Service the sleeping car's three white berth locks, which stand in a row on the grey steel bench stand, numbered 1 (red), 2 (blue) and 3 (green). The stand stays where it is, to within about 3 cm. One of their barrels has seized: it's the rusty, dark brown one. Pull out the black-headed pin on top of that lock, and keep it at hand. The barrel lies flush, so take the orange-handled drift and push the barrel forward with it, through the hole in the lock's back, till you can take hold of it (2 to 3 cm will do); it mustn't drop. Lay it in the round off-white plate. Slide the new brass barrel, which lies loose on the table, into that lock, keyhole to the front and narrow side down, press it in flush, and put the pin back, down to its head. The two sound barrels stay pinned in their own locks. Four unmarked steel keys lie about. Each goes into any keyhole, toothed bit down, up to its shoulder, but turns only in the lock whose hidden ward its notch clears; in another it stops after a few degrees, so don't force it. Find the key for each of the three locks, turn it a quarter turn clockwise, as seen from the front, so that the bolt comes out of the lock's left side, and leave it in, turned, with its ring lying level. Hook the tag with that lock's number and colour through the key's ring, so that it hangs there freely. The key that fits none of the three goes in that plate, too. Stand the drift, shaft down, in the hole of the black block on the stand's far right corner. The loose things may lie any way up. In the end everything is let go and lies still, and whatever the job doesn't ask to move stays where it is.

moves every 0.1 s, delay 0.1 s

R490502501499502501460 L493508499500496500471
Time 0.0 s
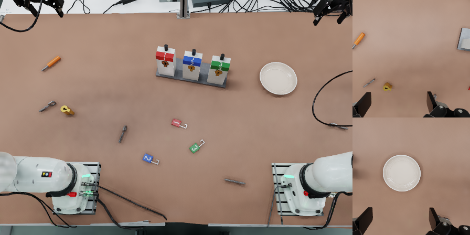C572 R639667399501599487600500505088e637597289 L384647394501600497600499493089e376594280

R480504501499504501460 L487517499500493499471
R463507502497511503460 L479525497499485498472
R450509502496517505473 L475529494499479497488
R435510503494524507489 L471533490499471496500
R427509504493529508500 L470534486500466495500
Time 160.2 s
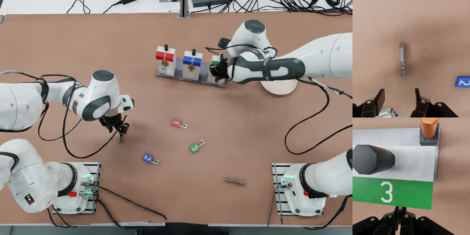C572 R543731376480598500596519481007e621603299 L423740312490595470593499464052e375592268

R501497512506504513493
R500500500500500500493
R500500500500500500493
hold
hold
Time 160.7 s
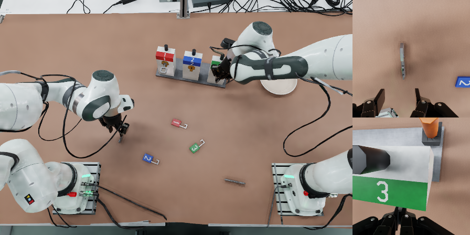C572 R544730376474597501595525482007e623603298 L423740312490595470593499464052e375592268

hold
R500500504501502502493
R500499507501503503493
R500499510502503504493
R500498512502503505493
R500498509503504508493
R499498506505504510493
R499499506505504509493
R500500500500500500493
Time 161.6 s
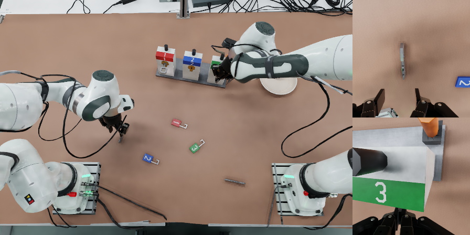C572 R543730376470596501594529480007e623602298 L423740312490595470593499464052e375592268

R500500500500500500493
hold
hold
hold
R500500500500501497493
R500500500500501493493
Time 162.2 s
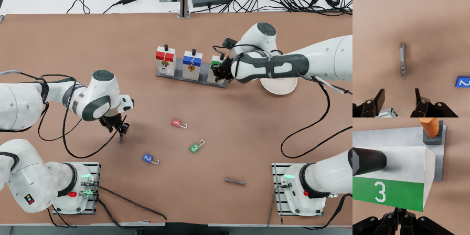C572 R543730376470595501594530481007e623602298 L423740312490595470593499464052e375592268

R501500501499501488493
R501500501499502485493
R500499501498503484493
R500499501498504483493
R501498501498504482493
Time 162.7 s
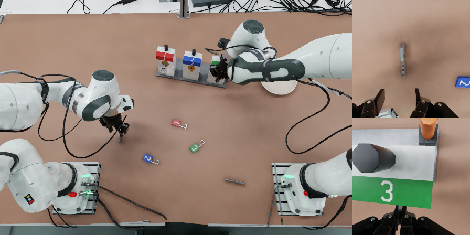C572 R544731376485599500597514481007e620604299 L423740312490595470593499464052e375592268

R501498501499504482493
R500498501499503487493
R500499501499503492493
R500499501500503496515
R500499501500502498515
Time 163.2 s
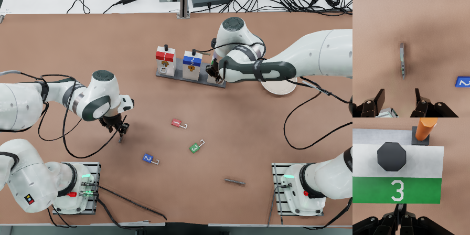C572 R544730376502600499598498480007e616606302 L423740312490595470593499464052e375592268

R501499501501502499515
R500499499500502499505
R499500497
R499500496
R499500497
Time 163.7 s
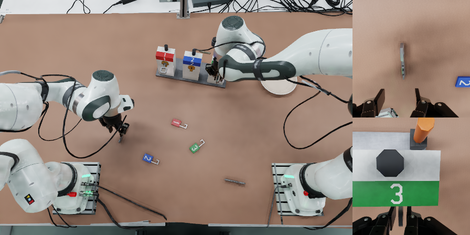C572 R544730377503600499598497478021e616607302 L423740312490595470593499464052e375592268

hold
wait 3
R500491500
R499482500
R499472500501499499500
R498465498
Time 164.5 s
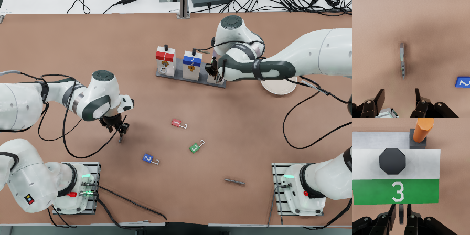C572 R544729377504600499597496477021e616606302 L423740312490595470593499464052e375592268

R498470495504494492540
R499477492507489485540
R497487489510484477539
R493494487511482474526
R491500487511481472514
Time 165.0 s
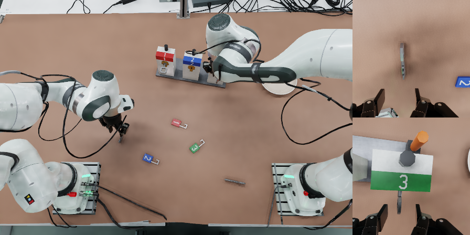C572 R545720376521597508597480488054e613606298 L423740312490595470593499464052e375592268

R489505489511481472500
R489510490511481471500
R488513490511481471500
R488514489511481471500
R488515488510481470500
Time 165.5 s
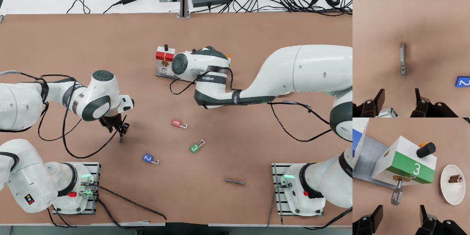C572 R542720371551579533583444504062e601611297 L423740311490595470593499464052e375592268

R488515487510481470500
R489515487510481470500
R489515488510481470500
R491515489510481470500
R493514491509481470500
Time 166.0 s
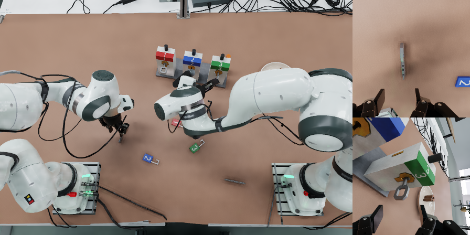C572 R538723366565547560553416509062e585621295 L423740312490595470593499464052e375592268

R495513492508482471500
R497511495506484472500
R499510497505485473500
R502508498504487475500
R504507499503488476500
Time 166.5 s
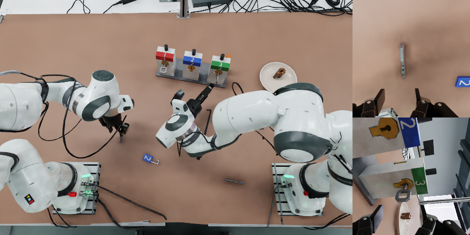C572 R535726364560515578522402502062e574631291 L423740312490595470593499464052e375592268

R509506504501491480500
R513505508499493484500
R517504512498496488500
R519503514496498491500
R516503509495499493500
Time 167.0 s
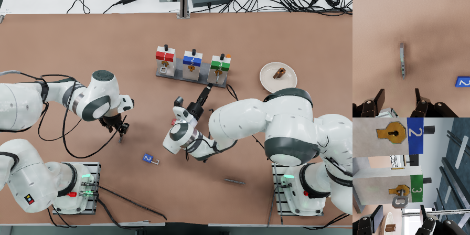C572 R536727367554499584506400495062e571636290 L423740312490595470593499464052e375592268

R512505504494499494500
R510506501493499495500
R509507499493499495500
R509507499493499496500
R509507499493499496500
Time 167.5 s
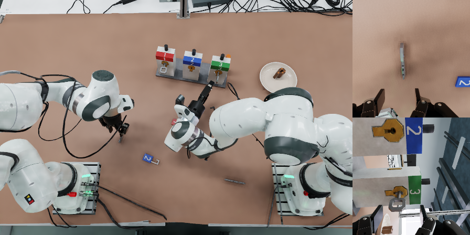C572 R537726369554497584503400495062e571636290 L423740312490595470593499464052e375592268

R509506499494499497500
R507502500495500498500
R505499500497500499500
R502498500
hold
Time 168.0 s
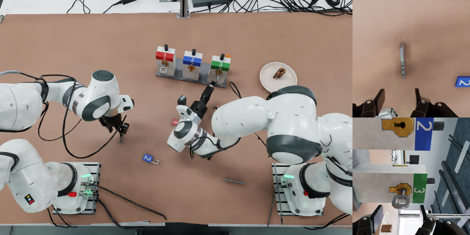C572 R539728369553500585500400500062e572635291 L423740312490595470593499464052e375592268

hold
R499502499
R499502499
R499502500
R503505507503501500510
R506508512505501500510
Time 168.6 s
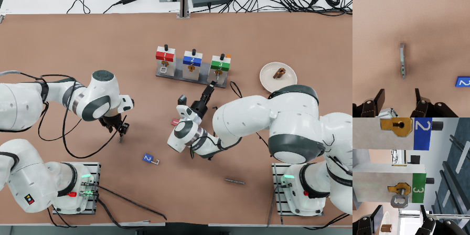C572 R539727369553501585500400501062e573634291 L423740312490595470593499464052e375592268

R508509515506501500509
R508508517506501501500
R506506515505501502500
R504504514504500502500
R502503512503500502500
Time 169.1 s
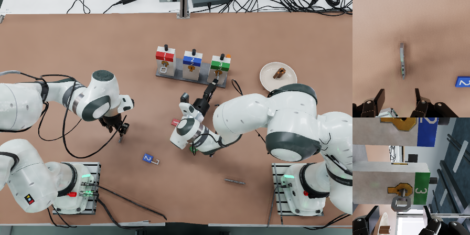C572 R543728373554498584498400498072e573635293 L423740312490595470593499464052e375592268

R501503510503500502500
R501503510503500502500
R501503511503500502500
R501503510503500502500
R500503508503500502500
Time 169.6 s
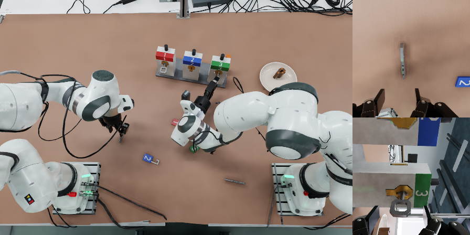C572 R544729376554497584498400498072e573635294 L423740312490595470593499464052e375592268

R499503506503499502500
R498503504503499502500
R498503503502500502500
R498502501502500502460
R497501501501500501460
